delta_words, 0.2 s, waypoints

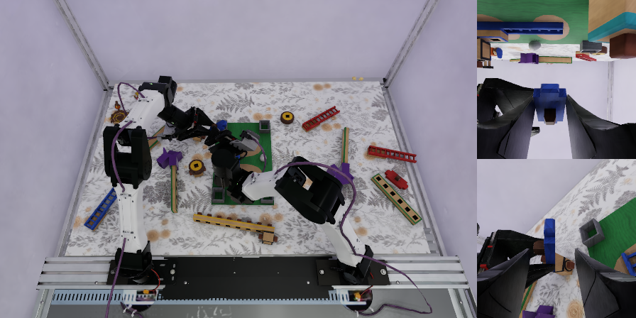R -66 806 578, 6 0 100, 69 73 -4, 49. L -104 830 604, 68 73 -4, 5 1 100, 33. Camera 944, -1 86 51, 100 1 0

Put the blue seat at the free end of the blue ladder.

R right 1 up 3 away 4 tipaway 1 tipleft 1 L right 0 close 33
